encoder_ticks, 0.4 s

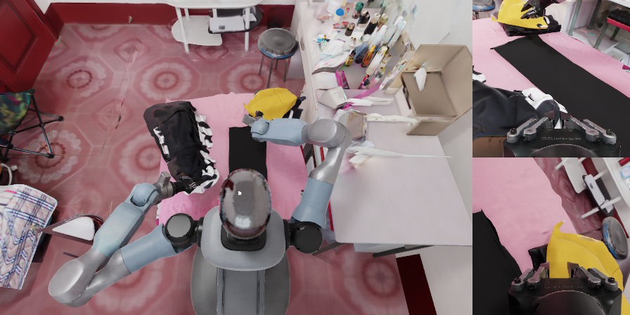R joints -121 -74 71 92 98 -27 29, 693 -60 113, 76 6 -65, 60 -44 67, 28. L joints 155 -31 -110 -142 -71 25 29, 282 192 142, 46 -65 -60, -71 -68 18, 10. Camera -161 13 1259, 45 2 -89, 3 -100 -1
666,1209,2852,3100,3168,1743,2380,28,3811,1690,792,437,1237,2330,2378,10

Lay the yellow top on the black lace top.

712,1210,2839,3137,3197,1747,2383,28,3791,1683,876,427,1293,2302,2357,0
